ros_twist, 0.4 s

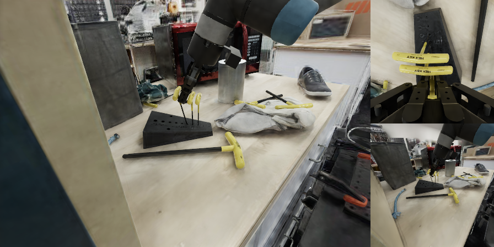R 637 329 119, 39 23 -89, -57 82 -4, 7. Camera 295 643 293, 65 -59 -49, -70 -71 -7

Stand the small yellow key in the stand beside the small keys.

twist: {linear: {x: -0.002, y: -0.002, z: -0.019}, angular: {x: 0.00, y: 0.00, z: 0.00}}
gripper: {position: 0.000}
